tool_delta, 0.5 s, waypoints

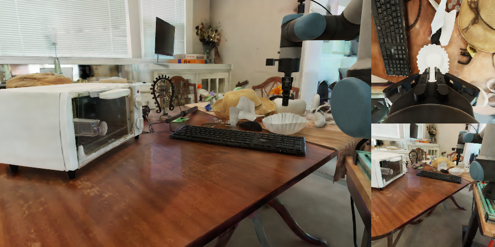R 383 127 909, 0 100 0, 41 0 91, 13. Camera 258, 0 23 97, 100 0 0

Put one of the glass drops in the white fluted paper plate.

R500499541500500500487
